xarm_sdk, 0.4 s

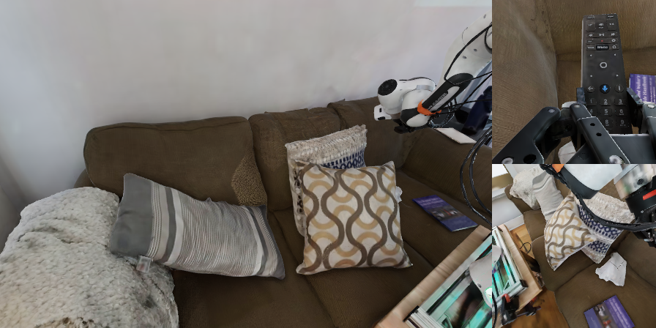R 549 -475 410, -6 -77 -63, -99 13 -6, 43. Camera 77 734 871, 69 -45 -57, -52 -85 5
arm.set_servo_cartesian([548.6, -474.9, 410.2, -175.0, -50.6, -101.3])
arm.set_gripper_position(412)

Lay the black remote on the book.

arm.set_servo_cartesian([443.5, -537.3, 330.5, -175.0, -49.1, -114.3])
arm.set_gripper_position(31)
